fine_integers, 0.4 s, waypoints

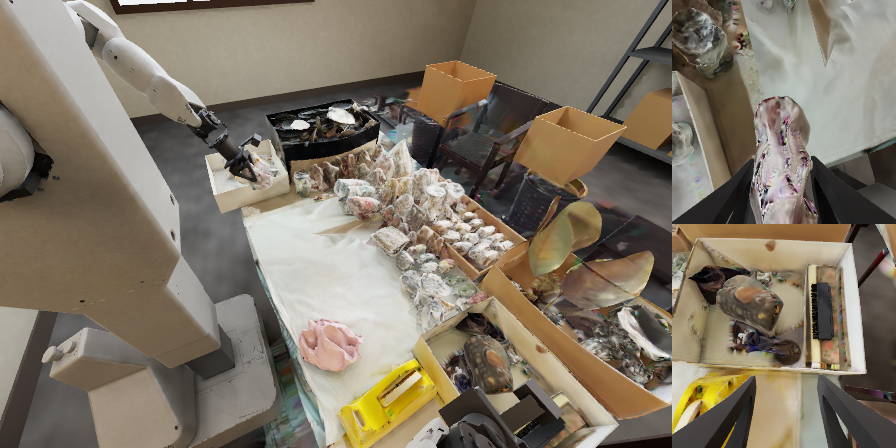R 554 -554 192, 66 4 -75, 7 -100 0, 49. L 339 276 185, 46 -26 -85, -25 -96 16, 44. Camera 298 -517 721, 28 64 -72, 92 -40 0
55384,-55441,19194,-29139,-990,-11050,4870,33910,27632,18489,28131,-2988,7419,4431

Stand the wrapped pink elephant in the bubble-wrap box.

55384,-55442,19195,-29142,-991,-11054,4920,26443,38013,18471,28339,-1876,7402,3420
